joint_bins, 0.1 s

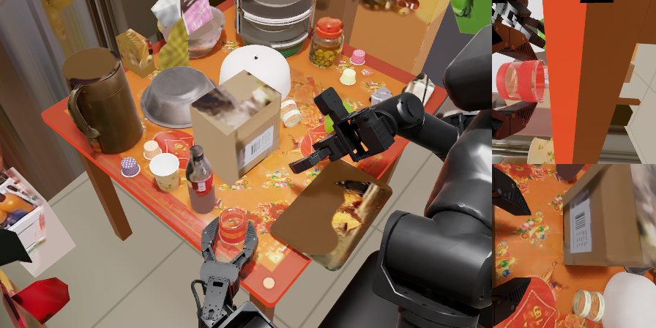R joints -5 -18 30 -131 -86 48 -86, 384 -50 64, 59 10 -80, -2 -99 -14, 100. L joints 22 40 4 -101 -146 9 52, 394 204 54, 49 -87 -6, 87 50 -6, 69. Camera 37 586 921, 40 -48 -78, -76 -65 0

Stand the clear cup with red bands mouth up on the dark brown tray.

124 124 117 131 111 130 127 237 131 131 130 121 134 118 125 151
